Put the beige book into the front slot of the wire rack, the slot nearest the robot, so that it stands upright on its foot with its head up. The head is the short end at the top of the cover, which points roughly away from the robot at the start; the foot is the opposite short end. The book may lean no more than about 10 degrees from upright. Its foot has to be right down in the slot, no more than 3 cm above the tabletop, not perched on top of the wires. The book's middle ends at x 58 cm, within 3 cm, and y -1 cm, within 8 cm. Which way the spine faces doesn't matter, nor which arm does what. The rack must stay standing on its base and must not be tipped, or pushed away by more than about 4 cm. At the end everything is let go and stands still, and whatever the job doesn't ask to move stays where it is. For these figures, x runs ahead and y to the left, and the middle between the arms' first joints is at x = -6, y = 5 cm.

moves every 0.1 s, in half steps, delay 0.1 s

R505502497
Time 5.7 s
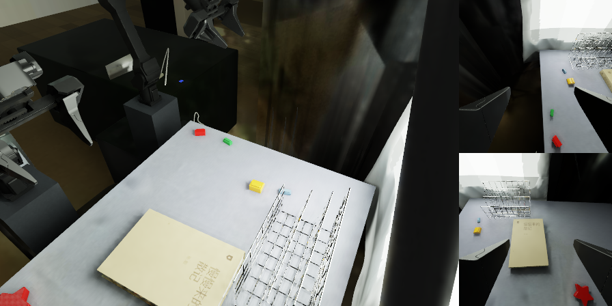C543 R440571319569561461451500413087 L505571426569561461450501413085

R519512492506500502500
R536524482514500504500
R551536472518500503500
R565552463524498504500
R571566457528500505500
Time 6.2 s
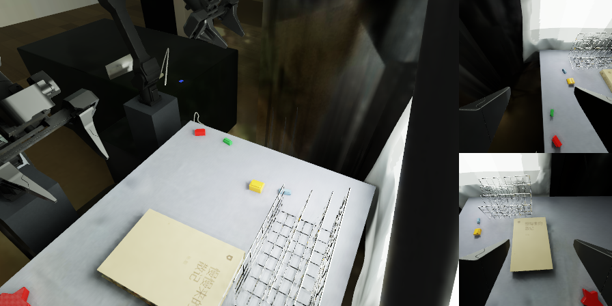C543 R450578313567567468451508413087 L505571426569561461450501413085

R574576453530500504500
R571588448532502504500
R567598449534504505500
R560604452532504504500
R550602457530504504500
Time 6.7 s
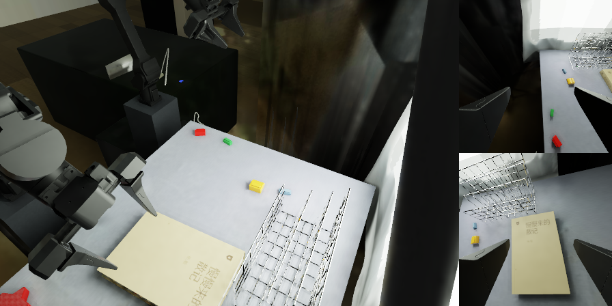C543 R467602300563577487447530420087 L505571426569561461450501413085

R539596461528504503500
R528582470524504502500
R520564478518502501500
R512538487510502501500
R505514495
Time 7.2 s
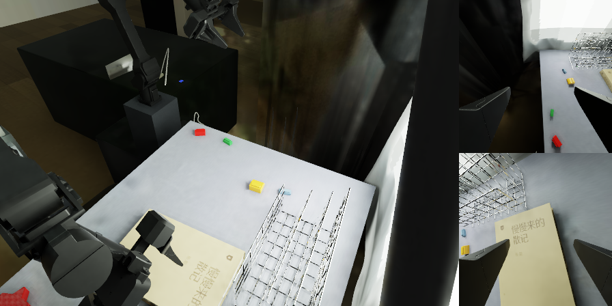C543 R473622293561579500444542429087 L505571426569561461450501413085

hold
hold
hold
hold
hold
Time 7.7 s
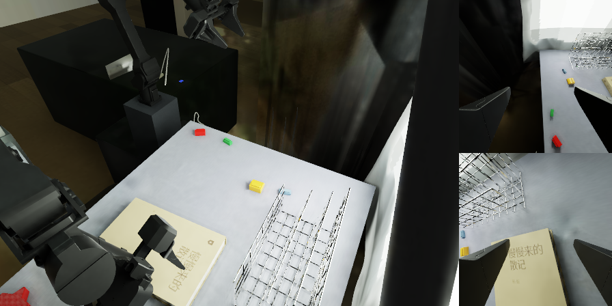C543 R473622293561579499444543429087 L505571426569561461450501413085

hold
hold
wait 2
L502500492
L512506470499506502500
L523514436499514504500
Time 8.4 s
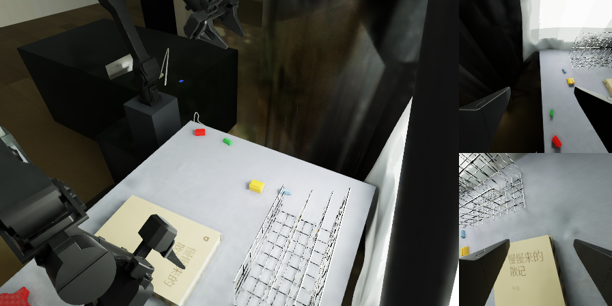C543 R473622294561579499444543429087 L506571424568561461449502414085

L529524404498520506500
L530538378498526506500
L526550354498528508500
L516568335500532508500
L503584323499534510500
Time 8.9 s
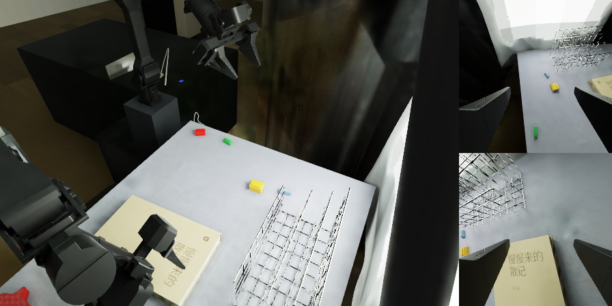C543 R473622294561579499444543429087 L512581396556565448434497425085

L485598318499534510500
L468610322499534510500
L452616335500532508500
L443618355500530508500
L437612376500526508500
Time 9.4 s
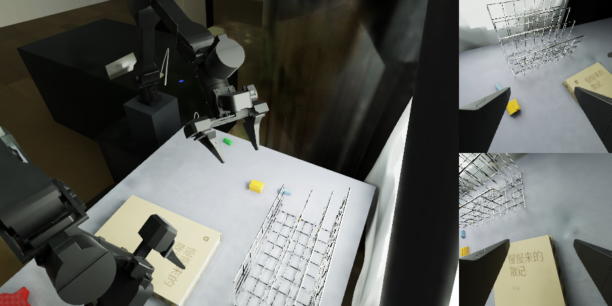C543 R473622294561579499444543429087 L504612349531569435414491449085

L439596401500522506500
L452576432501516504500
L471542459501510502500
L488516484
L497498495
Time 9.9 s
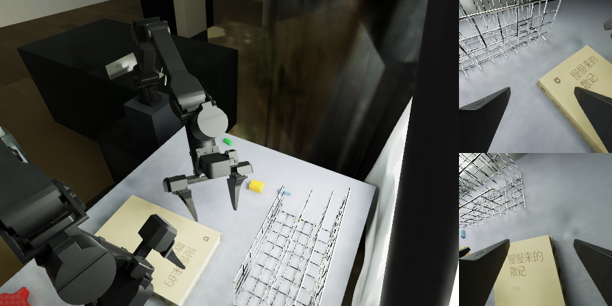C543 R473622294561579499444543429087 L493629334520571433409487460085

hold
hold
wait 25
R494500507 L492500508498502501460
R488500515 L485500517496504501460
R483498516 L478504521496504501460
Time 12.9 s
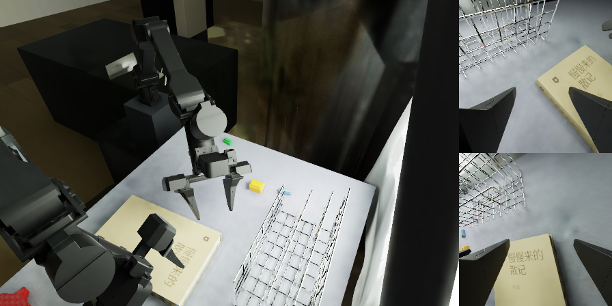C543 R472622294561579500444543429087 L492628335519570432409487461060

R486500513500498500500 L481504516498504499460
R486498513 L483502516498504499473
R483500518 L478502519496504501489
R480498522 L478500521496504501500
R486500515 L486500515
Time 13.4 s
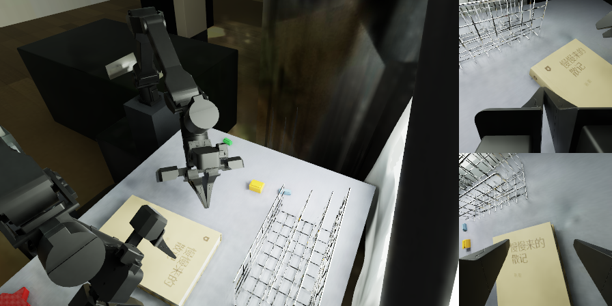C543 R468622299561579500445543428087 L488628339517568429408485464000

R493510513 L488510507498502499500
R496520515500496500500 L488520505
R494522515 L488524505498504499500
R497522510 L494524500
R504522507 L498524493
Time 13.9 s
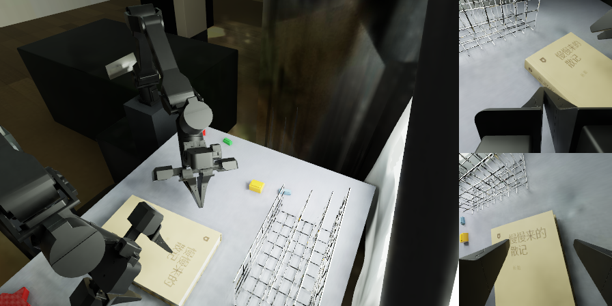C543 R466626302561579501446543427087 L484632341515566427407485467000

R504524507498498499500 L496526491
R504526509 L498526491
R504524509500496500500 L496522491
R504520509 L497518489
R504514509 L495514488
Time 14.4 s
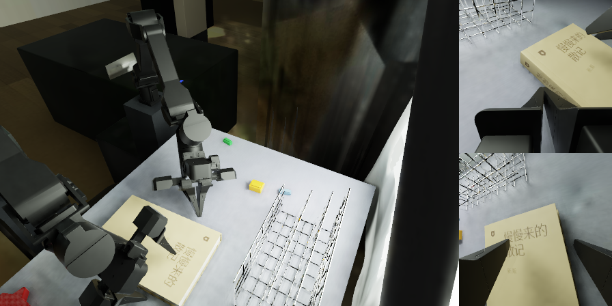C543 R467631304561579502448543426087 L483638338515566427407485468000

R505510512501498498500 L495512488
R505506512 L495506488
R505502512498496499500 L495502488
R507498514 L497496489
R504498516500496500500 L494496490
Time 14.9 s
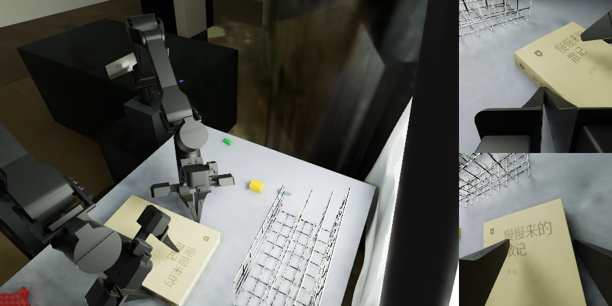C543 R468632306562579501449541425087 L483639336516567427407486467000

R506498516 L493496488
R507498520502496499500 L491496485
R506490518 L491490487
R504488516 L494484492499504502500
R502486515501496496500 L494484492498508501500
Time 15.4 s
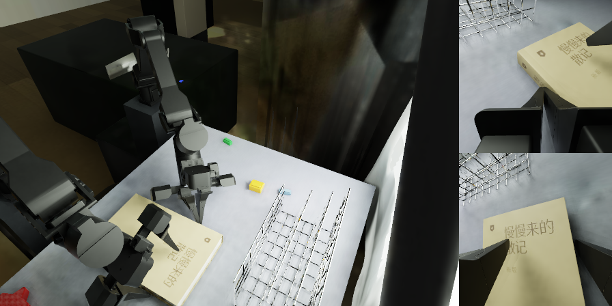C543 R468632307561580500448540424087 L484639335517568429408486464000

R502484515501496496500 L494484490498512501500
R502486515499496496500 L496486491498514499500
R500486515500496494500 L494486490498514499500
R498492516500496494500 L497490489498516501500
R499492518500496494500 L499492487498518501500
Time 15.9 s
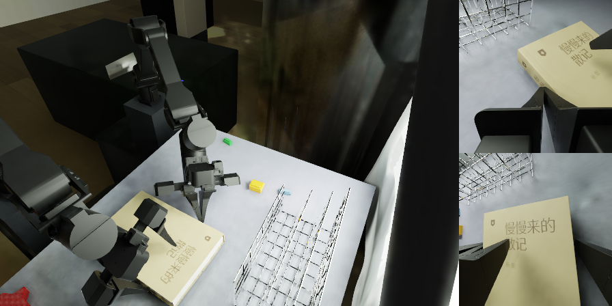C543 R466630308563578499450540424087 L485636334511568427405486473000

R500482516 L494484492498514501500
R498472516 L485476496498508499500
R500464515 L480470497
R503464513 L480470497
R503474513 L483482495
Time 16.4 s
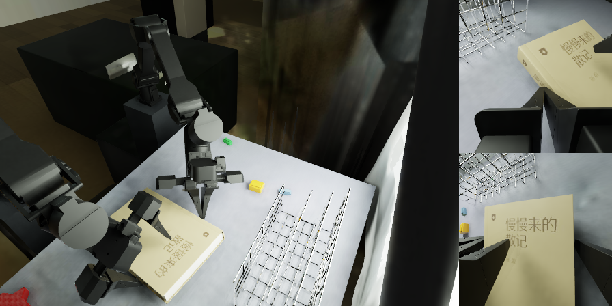C543 R465625309563577499450540423087 L485631334508567427404486477000

R503472513 L483480495
R500468515 L482472497
R500464515 L478468498
R500468515 L480470497
R500468515 L480468497
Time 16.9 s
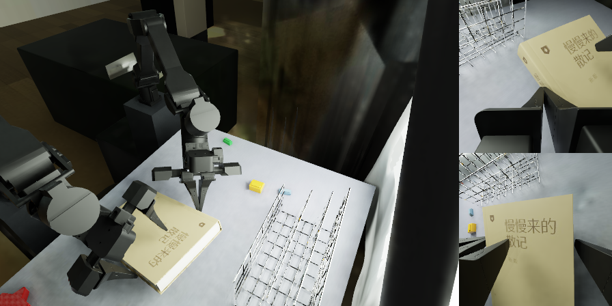C543 R463619310563577499450540423087 L484626335508568427404486477000

R500466516 L479470501
R498464516 L477466500
R500466516 L478470498
R500466515 L480470499
R500468516501496496500 L480468499
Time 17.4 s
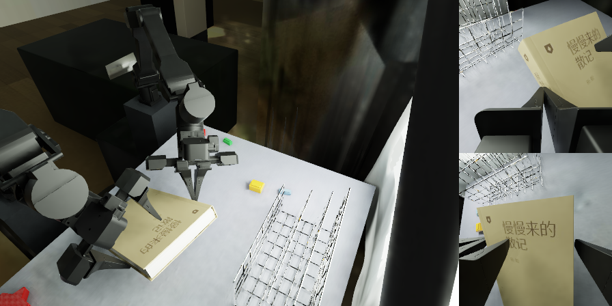C543 R461613312563578499450540424087 L482619337508568427404486477000

R501464519500496494500 L482466499496504499500
R502468515500496494500 L482472497
R503480513 L485482496
R505490512 L487492495
R508492510 L487496495
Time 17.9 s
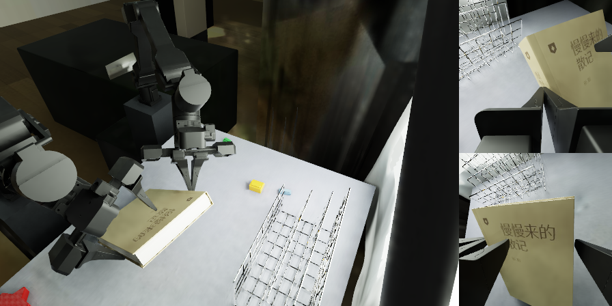C543 R460608312564576498450540423087 L481615337508567426404487477000

R508492510 L487496495
R506494510 L487494493
R508494510 L487496495
R506494510 L486496492
R505494512 L487498495
R508494510 L487496495
R507494512 L487496495
R507494512 L486496492
R506492510 L487496495
R506494510 L487496495
R508494510 L487496495
R507482512493498486500 L489486495490504489500
R507468514486498476500 L489472495483504477500
R507472514489496479500 L491478496487504480500
R509470515487496478500 L491474494487504480500
R509468515484496473500 L493470494481504477500
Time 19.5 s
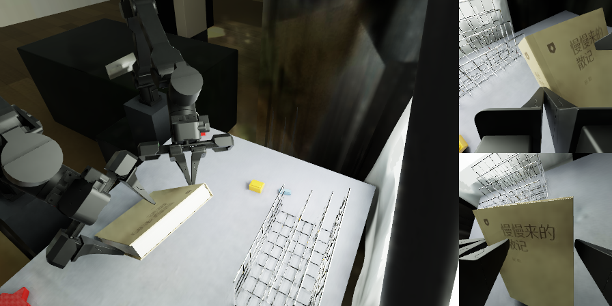C543 R460603313574567492455539420087 L482610338517559421403498478000

R509474513487496480500 L493478494486502482500
R509474513487496478500 L491478496486504482500
R511468513484496473500 L493472496483504477500
R509476515489494480500 L491478496488504482500
R509474513489494480500 L491476494486502482500
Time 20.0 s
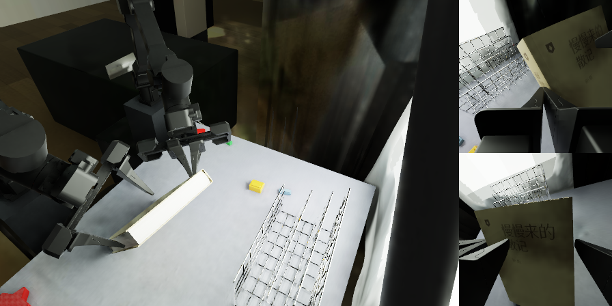C543 R462598313584552484462536415087 L484605338527546415404513477000

R511470515484494473500 L491470494482502475500
R511476515487496478500 L493478494486504482500
R511474515487496478500 L493476494487504480500
R511468513484494475500 L493472496484504475500
R509474513489494480500 L489480495488504482500
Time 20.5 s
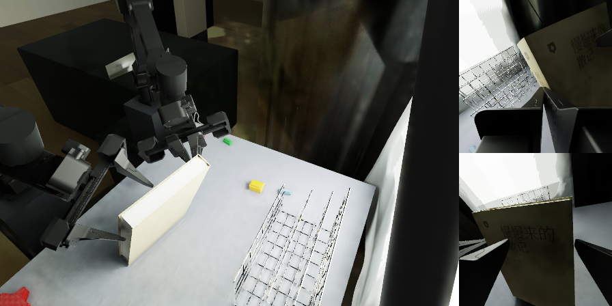C543 R463593314592532478468531411087 L486599338535529411408530473000

R511474515489494479500 L491478494488504482500
R512470516484494473500 L495472495483502477500
R511476513487494480500 L493476494487504480500
R513476514491494487500 L495478495491504487500
R517474515493492488500 L497478495494504490500
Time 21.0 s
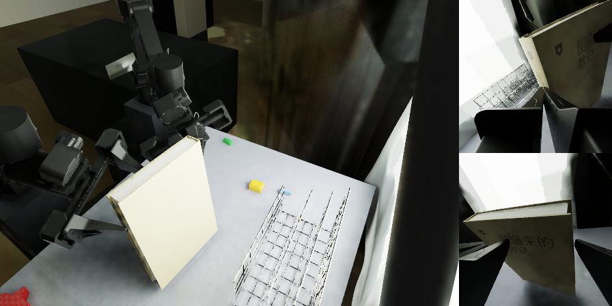C543 R464588314596516477473527407087 L488593338539515409414540469000

R521470516493492486500 L502474494493504488500
R515476512496492491500 L496480493494504490500
R517478513499492496500 L498480493497504495500
R521476514499492498500 L502478494
R525470515499492498500 L505476495500502500500
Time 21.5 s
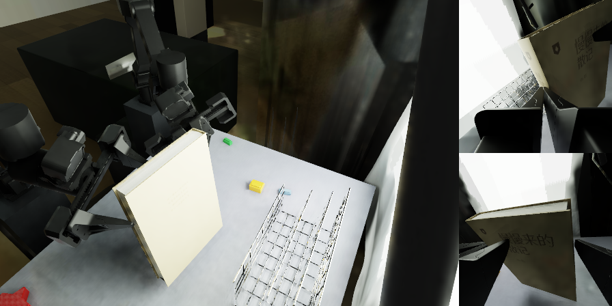C543 R468583314597509478477525406087 L491588338541511409417544467000

R523472514501492498500 L503474495
R522474512501492498500 L502474494
R524472512498492499500 L503474495
R525472515499492498500 L504474493498504499500
R523474514501492498500 L505476495
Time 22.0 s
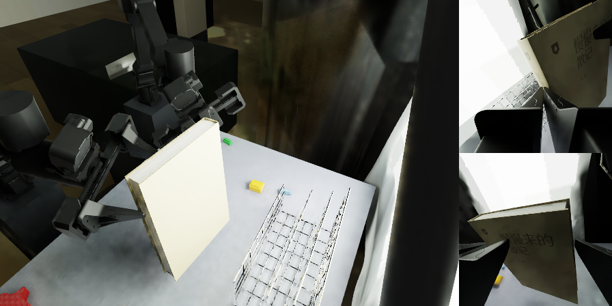C543 R473577314598509481479525405087 L496583338542511410417544466000

R523472514501492498500 L503474495
R525472515500492500500 L504474493498504499500
R525472515501492498500 L506474493
R523476514501492498500 L505474495498502499500
R523474514499492498500 L503476495
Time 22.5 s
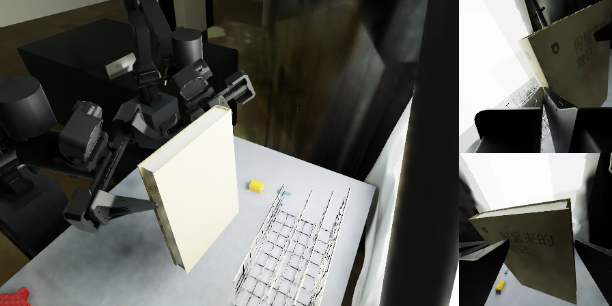C543 R478572314598509483481525405087 L501577339543510410417544465000

R523472514499492498500 L504476493
R525472515500492500500 L506476493
R523472516500492500500 L504478493500502500500
R523472516501492498500 L505478495
R523472514499492498500 L508478494
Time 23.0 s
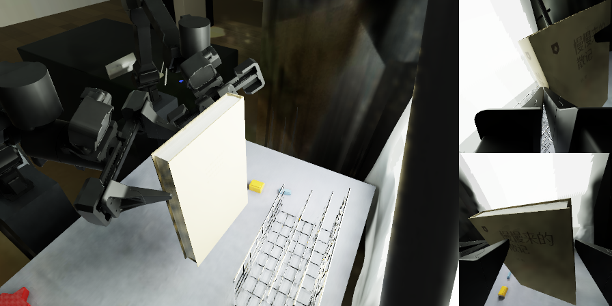C543 R483567314598509485483526405087 L505572339545510411418544463000

R525472515499492498500 L508480494
R525474515501492498500 L506478493
R527476515501492498500 L508482494500502500500
R529480514499492498500 L512484495
R529480516499492498500 L512486493
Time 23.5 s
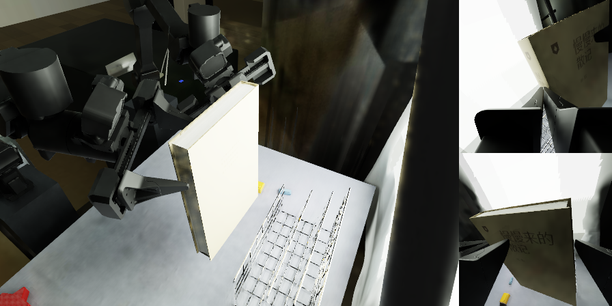C543 R489563314599509488486526404087 L511568340546510412418544463000

R527480515501492498500 L512488493
R529484516500492500500 L512490493500502500500
R533488517498492499500 L514494493
R533488515499492498500 L515496491
R529488516501492498500 L514496493
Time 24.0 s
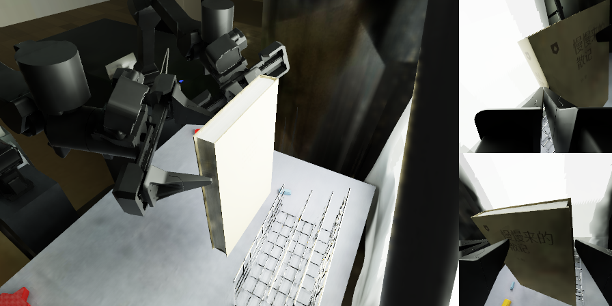C543 R495561315599510490488526404087 L517566340547510412419544462000

R529492516501492498500 L514496493498504499500
R531492514501492498500 L514496493
R533492517501492498500 L516496494500502500500
R531490516499494498500 L512494493
R527492515499494498500 L512496493
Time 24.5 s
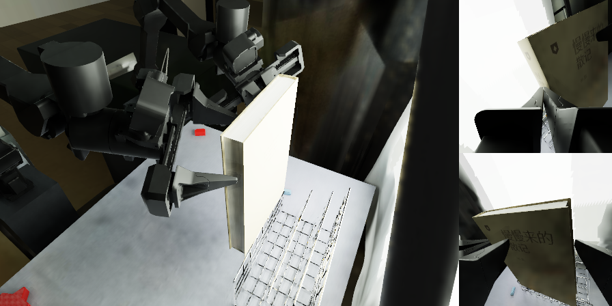C543 R502561315599509493491526404087 L523566341548510413419543461000

R525492517501492498500 L510498492
R523490516501494498500 L508498492
R521490516500494500500 L506496491
R519490515500494500500 L504496493
R516492517499494498500 L502498492
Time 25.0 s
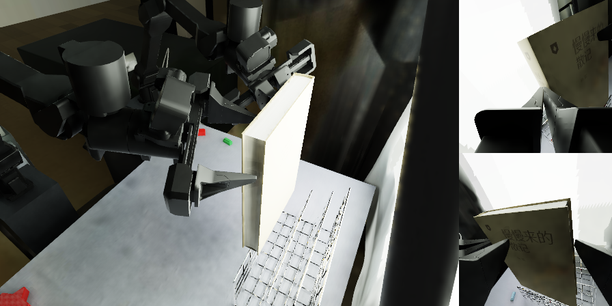C543 R508560315599510495492526404087 L529566341548511413419543461000

R514494518499494498500 L498496491
R512492516499494498500 L498498491
R512492516 L498494491
R512492516 L498498491
R512492516 L496496491
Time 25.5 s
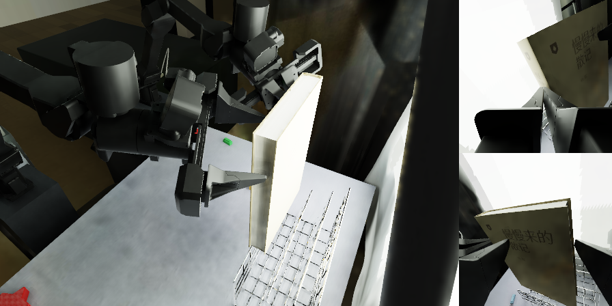C543 R511560315599509496493526404087 L532566341548511413419543461000

R512492516 L498496493
R511490515501494498500 L498496491
R511492515 L496496491
R512492516 L496496493
R512492516 L496498491
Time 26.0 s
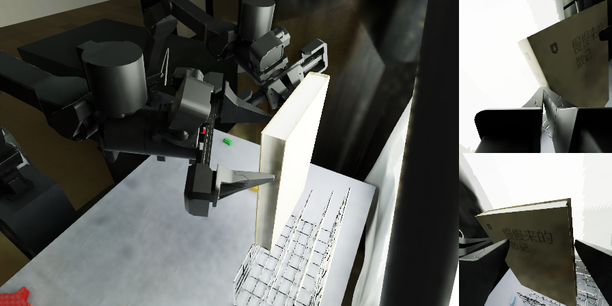C543 R513560315600509497494526404087 L534565341548511413419543461000

R511492515 L496496491
R510492517 L496498491
R511492515501494498500 L498496493
R509492515501494498500 L492498490
R504490516 L490498491
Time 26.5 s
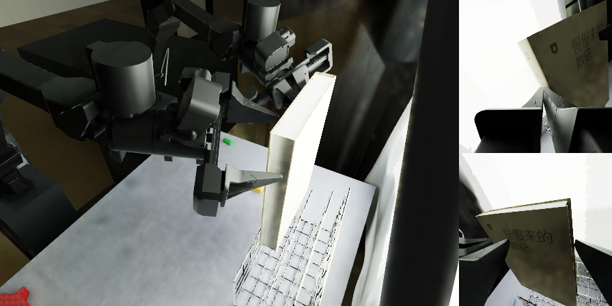C543 R515560315600509497495527404087 L536565341548511413419543461000

R504492516 L488498491
R502492515 L488500491
R502492515 L488498491
R502494515 L488496491
R502492515 L488498491
R502494515 L488498491
R502494517 L488496491
R502494517 L488496491
R502492517 L488496491
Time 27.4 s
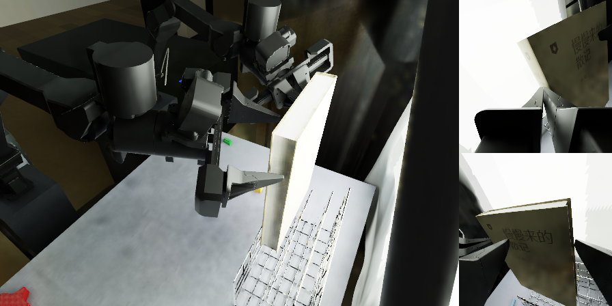C543 R515560315600509497495527404087 L536565341548511413419543461000

R502490517 L488498491
R502494517 L487496493
R502492517 L487496493
R502492515 L488496491
R502492515 L488496491
R502490515 L488496491
R502492515 L487498493
R502492515 L488500491
R504502516500494500500 L486512492500502500500
R503514513499494502500 L483520494500498500500
R503520513499494502500 L481528493501496502500
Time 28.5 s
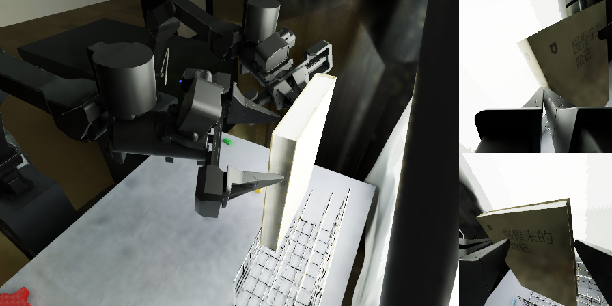C543 R515562315599510498495527404087 L536568342549511413419543460000

R505520514 L483524494
R504520516 L486522492
R502522515 L486524490
R502524517 L487524493
R502518517 L488524491
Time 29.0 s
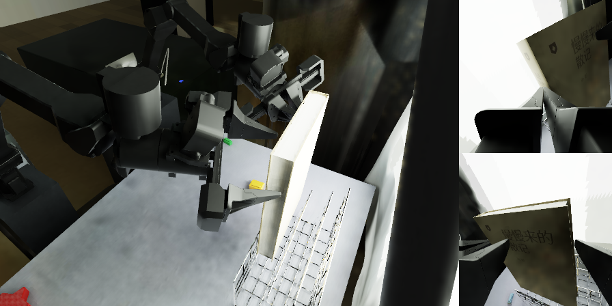C543 R515569315599511498495527404087 L535575342551512415420543458000

R502518517 L487524493
R502520517 L486528490
R504522517 L487528493
R504520517 L488524491
R502520515 L488524491
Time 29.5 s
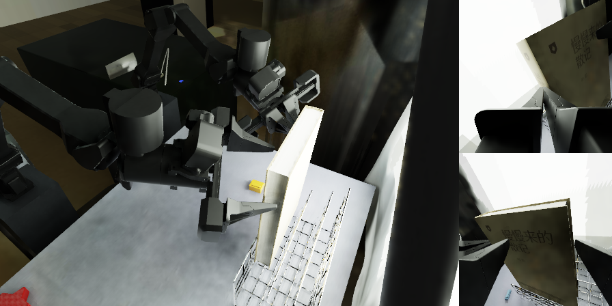C543 R515576315599511498495527404087 L535582342551512415420543458000

R502522515 L488524491
R502522515 L487526493
R502520515 L489526493
R504516516 L488522491
R504516517 L488520491
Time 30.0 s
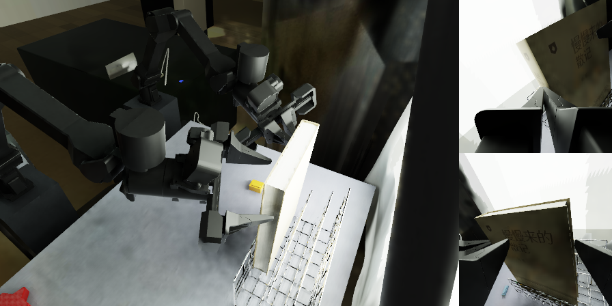C543 R514582315599511498495527404087 L534588342551512415420543458000

R504512516 L488518491
R504512516 L488514491
R504510516 L488514491
R502508515 L488512491
R504504516 L488510491
